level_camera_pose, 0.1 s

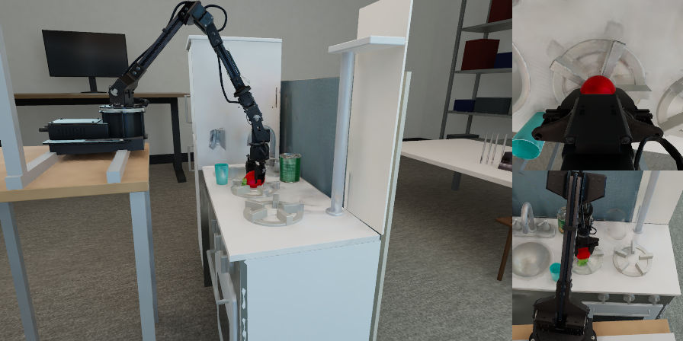R -3 235 777, -1 100 -1, 45 0 -89, 37. Camera 269, 0 27 96, 100 0 0
R499559444499600499545500411037

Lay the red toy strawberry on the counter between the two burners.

R499557444499600499544500410000
